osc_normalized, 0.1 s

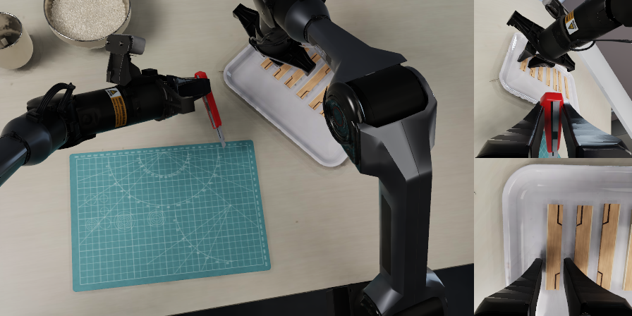R 459 -233 22, 14 -20 -97, -79 -62 1, 21. L 363 -79 119, 28 -91 -32, -54 -42 73, 16. Camera -2 -1 850, 31 -15 -94, -16 -98 10

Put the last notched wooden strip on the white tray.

[-0.013, -0.014, 0.054, -0.008, -0.013, 0.003, 0.42, 0.014, -0.062, 0.010, 0.038, 0.054, 0.148, 1.00]
